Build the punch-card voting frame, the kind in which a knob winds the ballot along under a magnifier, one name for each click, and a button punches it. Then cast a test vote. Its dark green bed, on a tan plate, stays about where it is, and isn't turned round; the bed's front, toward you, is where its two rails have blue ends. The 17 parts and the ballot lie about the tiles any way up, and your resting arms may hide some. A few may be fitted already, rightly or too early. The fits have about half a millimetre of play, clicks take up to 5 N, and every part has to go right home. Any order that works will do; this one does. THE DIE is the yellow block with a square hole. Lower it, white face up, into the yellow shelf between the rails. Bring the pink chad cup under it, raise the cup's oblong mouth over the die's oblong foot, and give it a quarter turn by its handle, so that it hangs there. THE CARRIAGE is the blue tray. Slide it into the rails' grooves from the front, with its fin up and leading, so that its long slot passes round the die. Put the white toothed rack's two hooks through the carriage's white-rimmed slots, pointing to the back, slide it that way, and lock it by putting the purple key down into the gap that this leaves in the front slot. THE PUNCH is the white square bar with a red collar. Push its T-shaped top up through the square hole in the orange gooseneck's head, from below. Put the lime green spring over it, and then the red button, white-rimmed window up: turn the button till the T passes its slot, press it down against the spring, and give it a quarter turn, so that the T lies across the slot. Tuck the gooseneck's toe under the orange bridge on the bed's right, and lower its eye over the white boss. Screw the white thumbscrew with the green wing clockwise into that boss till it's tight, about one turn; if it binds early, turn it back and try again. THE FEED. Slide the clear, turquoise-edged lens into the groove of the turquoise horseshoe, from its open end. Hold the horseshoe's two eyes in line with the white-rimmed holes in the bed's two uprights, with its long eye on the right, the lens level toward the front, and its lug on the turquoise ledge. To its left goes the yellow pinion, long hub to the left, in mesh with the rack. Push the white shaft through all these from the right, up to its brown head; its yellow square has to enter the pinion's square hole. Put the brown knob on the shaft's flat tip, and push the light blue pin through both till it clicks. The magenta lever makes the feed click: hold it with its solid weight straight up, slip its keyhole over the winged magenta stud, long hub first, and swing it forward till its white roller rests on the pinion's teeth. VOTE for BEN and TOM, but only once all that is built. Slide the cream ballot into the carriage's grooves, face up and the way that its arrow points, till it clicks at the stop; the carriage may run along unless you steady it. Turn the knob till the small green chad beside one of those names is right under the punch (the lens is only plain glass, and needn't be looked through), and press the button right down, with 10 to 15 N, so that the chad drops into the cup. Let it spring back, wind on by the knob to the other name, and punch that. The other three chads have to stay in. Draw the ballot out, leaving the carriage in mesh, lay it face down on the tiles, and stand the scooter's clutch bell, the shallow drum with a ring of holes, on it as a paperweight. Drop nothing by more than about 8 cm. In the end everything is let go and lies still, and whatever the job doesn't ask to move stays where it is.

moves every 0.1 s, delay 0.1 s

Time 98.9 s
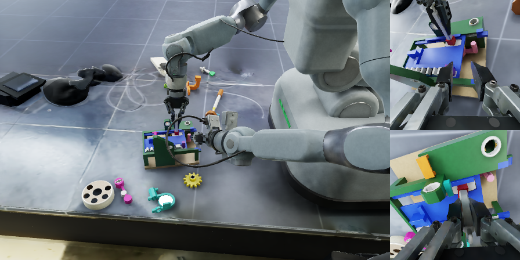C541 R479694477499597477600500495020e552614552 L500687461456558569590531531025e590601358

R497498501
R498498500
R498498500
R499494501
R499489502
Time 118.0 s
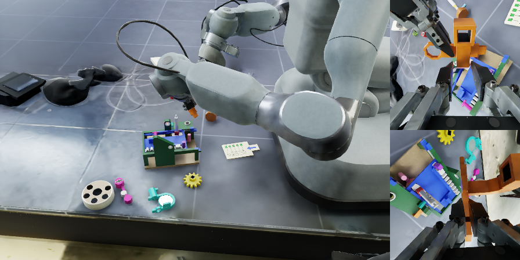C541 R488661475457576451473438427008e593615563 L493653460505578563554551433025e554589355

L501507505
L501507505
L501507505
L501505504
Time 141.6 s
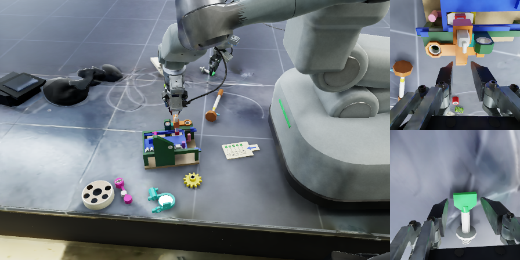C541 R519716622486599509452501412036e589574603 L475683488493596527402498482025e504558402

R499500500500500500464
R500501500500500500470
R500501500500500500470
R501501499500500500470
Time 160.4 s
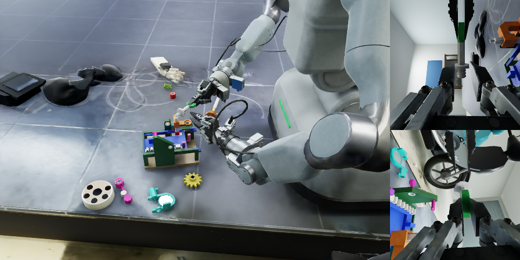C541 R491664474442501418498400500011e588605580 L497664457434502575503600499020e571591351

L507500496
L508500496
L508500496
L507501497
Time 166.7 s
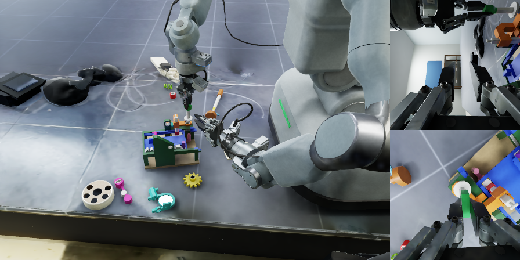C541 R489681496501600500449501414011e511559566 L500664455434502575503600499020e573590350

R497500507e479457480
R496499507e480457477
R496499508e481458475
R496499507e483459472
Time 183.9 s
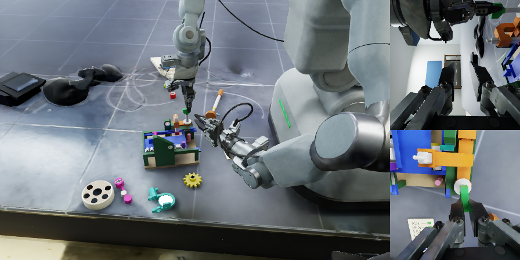C541 R494685493501600499479501598009e503544554 L500664455434502576503600499020e573590350

R497501499500519501492e511523521
R497501499499519500492
R497501500499518500492
R496501500500518501492e512522516
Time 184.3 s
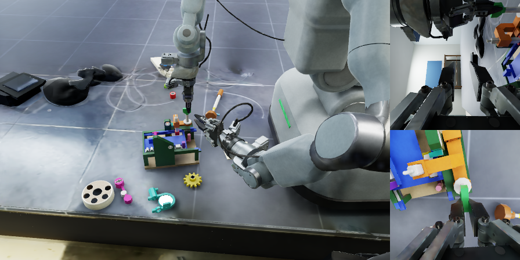C541 R494685492501600499509501600009e507552561 L500664455434502576503600499020e573590350

R496501500500519501492e514527518
R496501499499519501492
R496501500500519501492
R496501500500511501492e508514508
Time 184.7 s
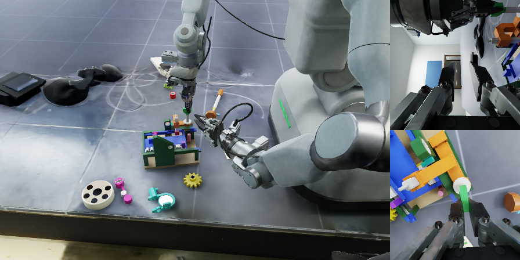C541 R494685492501600499532500595010e510557565 L500664455434502576503600499020e573590350

R495501500499503501491e507511507
R496501500
R496501501
R496501501
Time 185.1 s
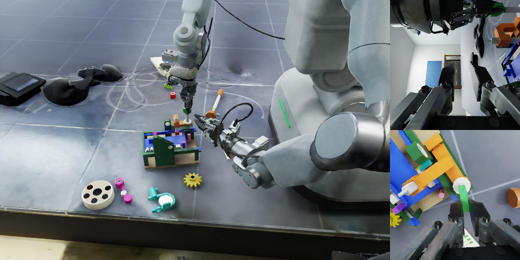C541 R494685492501600499536501593010e512561566 L500664455434502576503600499020e573590350

R495501500
R496501500
R496501501
R495501501
R496501500
R496501500
R495501501
R495501501
R496501500500509501491
R496501500500517500491
R496501500500511500490e508514506
R495501501500503501489e507511505
R495501500499501501489
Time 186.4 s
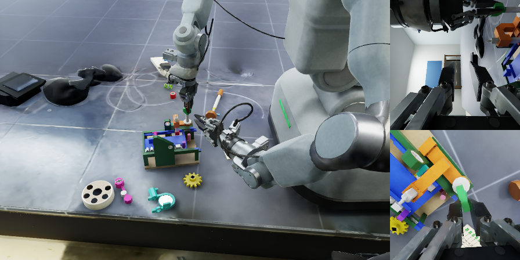C541 R493685491501600499547500588012e513563567 L500664455434502576503600499020e573590350

R495501501500501501489
R495501501
R495501501
R495501501
R495501501
R495501501
R495501501
R495501501
R495501501
R495501501
R495501501500501501517
R495501501500501501517
R495501501500500501515
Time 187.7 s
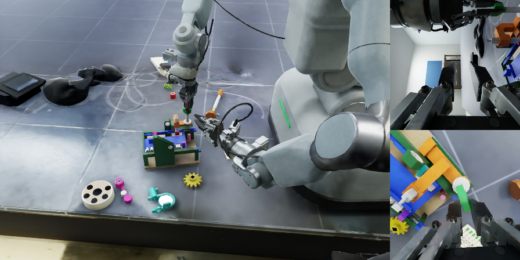C541 R493685492501600499547500588024e513564568 L500664455434502576503600499020e573590350

R498500500500500501505
hold
hold
hold
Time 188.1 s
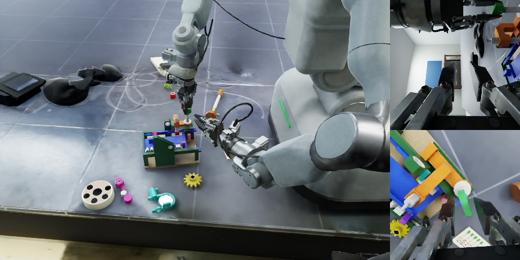C541 R492685491500600499547501588028e514564568 L500664455434502576503600499020e573590350

R501495499
R501490500
R499479501e510503512
R498471500e512504515
R500481496
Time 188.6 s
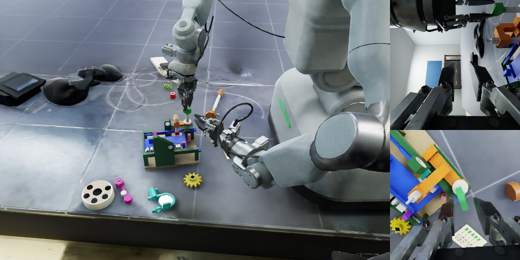C541 R492677492500600500548500588028e515564571 L500664455434502576503600499020e573590350

R501494497
hold
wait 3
R499495503500500503500
R499491506501499506500
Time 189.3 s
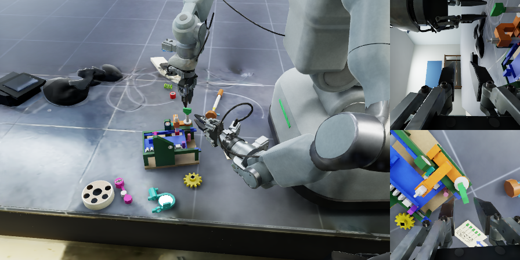C541 R492676493497600500547502588028e519564574 L500664455434502576503600499020e573590350

R498495518503498511500e517505518
R497500528504498516500e523507524
R504508532503500513500
R504510529502499510500
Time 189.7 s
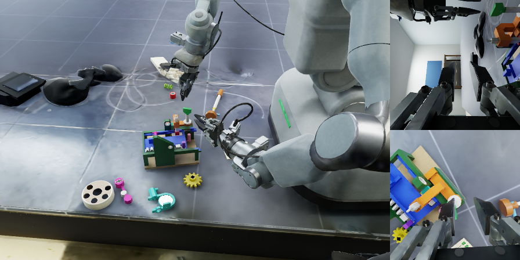C541 R489676502478597504545507589028e524565581 L500664455434502576503600499020e573590350

R501512532502499509500
R501513533502499508500
R501514534502499507500
R500514534502499507500
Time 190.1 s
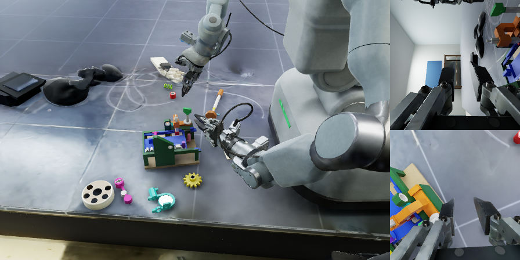C541 R488682517463593506541511590028e532564588 L500664455434502576503600499020e573590350

R501509521501500504500
R500510521501500504500
R494512527502500507500
R499517539503501506500
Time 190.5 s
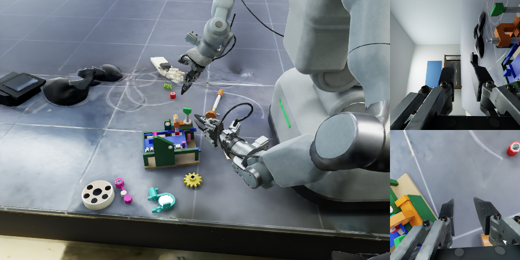C541 R487685526456590507540513591028e536563592 L500664455434502576503600499020e573590350

R500510523502500504500
R499510524502500504500
R496512527501500506500
R498517540503501506500
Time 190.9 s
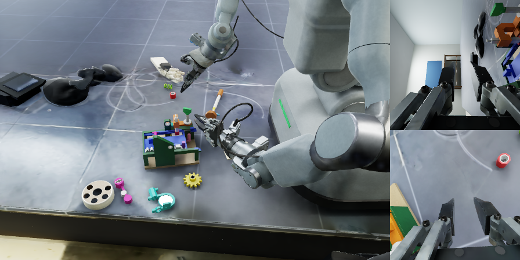C541 R485691538448585508538514591028e541564595 L500664455434502576503600499020e573590350

R499511525502500504500
R498510524502500504500
R495512528502500507500
R497517539503500507500e517509506
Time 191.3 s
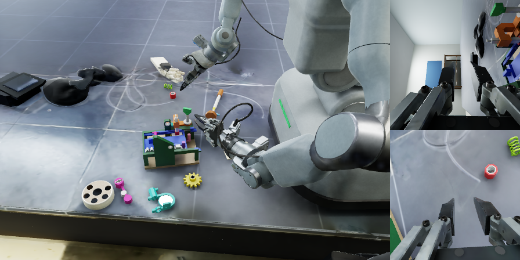C541 R484696548441580509536516592028e545565597 L500664455434502576503600499020e573590350

R500512525502500503500e515507505
R498510525502501504500
R492511527501499508500
R496517538503500508500
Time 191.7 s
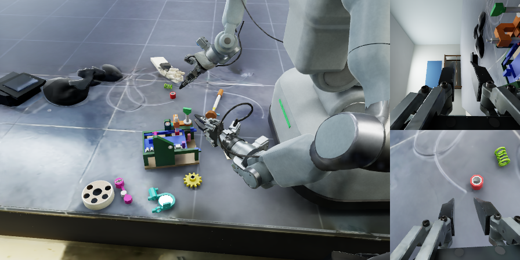C541 R482700556435576509534518592028e549568598 L500664455434502576503600499020e573590350

R499511527503501504500
R497511523502500505500e512512500
R492512526502499509500e515518498
R496517537503500509500
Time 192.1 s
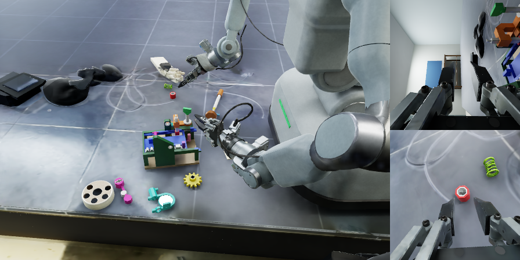C541 R480706568427568511531519593028e553573597 L500664455434502576503600499020e573590350

R496511524502500506500
R494508520503500506500
R492508517502500508500e513521493
R495510519503500507500e517522493
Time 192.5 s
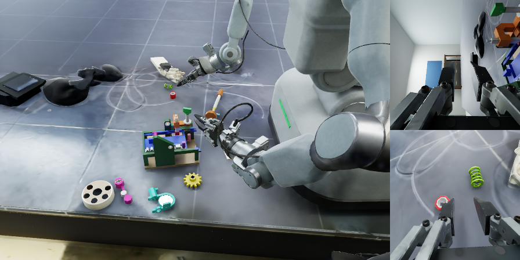C541 R478709574421561511528520594028e556579595 L500664455434502576503600499020e573590350

R497508519503501506500
R495505514502500506500
R496504509501500504500
R497504509501501502500
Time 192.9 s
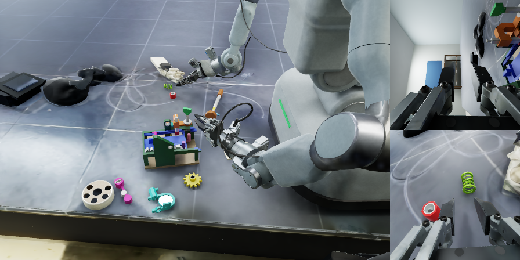C541 R477712579417554513527519594028e561586593 L500664455434502576503600499020e573590350

R494503506501500503500e513512495
R494503505501500504500e515514494
R497505508501501503500
R495504507
